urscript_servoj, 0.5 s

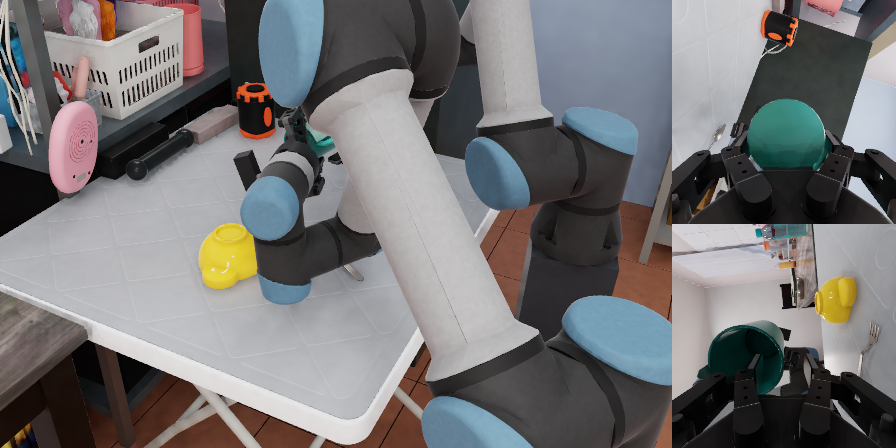R joints -235 -63 120 -56 -33 -85, 435 -273 150, 36 93 0, -9 4 -99, 44. L joints -222 -42 111 -242 -132 -104, 462 -205 187, 10 -99 -10, 34 -6 94, 71. Camera 142 813 704, 22 -81 -54, -96 -26 1
servoj([-4.0934, -1.0933, 2.0879, -0.9814, -0.5838, -1.4804]) # right
rq_move(122) # right
servoj([-3.8721, -0.7269, 1.9437, -4.2248, -2.3112, -1.8148]) # left
rq_move(41) # left

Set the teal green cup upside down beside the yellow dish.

servoj([-4.1697, -1.0729, 2.0647, -0.9799, -0.6574, -1.4787]) # right
servoj([-3.8652, -0.7671, 1.9492, -4.0743, -2.3200, -1.6695]) # left
rq_move(162) # left
